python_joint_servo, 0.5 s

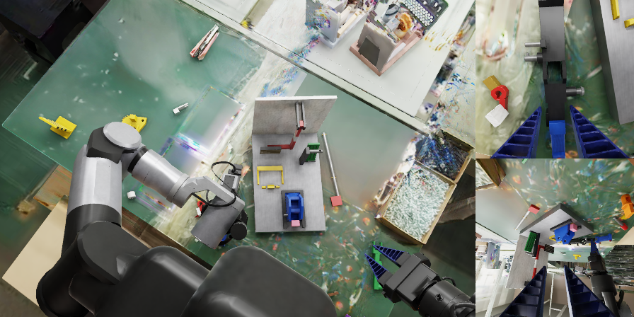R joints 0 -54 -12 -113 -97 76 21, 319 -225 208, 25 65 -72, -96 23 -12, 27. L joints -48 47 -78 -125 36 87 -23, 228 131 31, 18 6 -98, 35 -94 0, 41. Camera 118 25 1130, 24 15 -96, 53 -85 0
right.servo_j([0.004, -0.937, -0.210, -1.969, -1.699, 1.333, 0.365])
right.gripper.move(0.027)
left.servo_j([-0.846, 0.825, -1.365, -2.186, 0.635, 1.511, -0.398])
left.gripper.move(0.041)

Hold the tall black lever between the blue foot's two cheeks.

right.gripper.move(0.028)
left.servo_j([-0.920, 0.900, -1.234, -2.269, 0.889, 1.558, -0.354])
left.gripper.move(0.048)
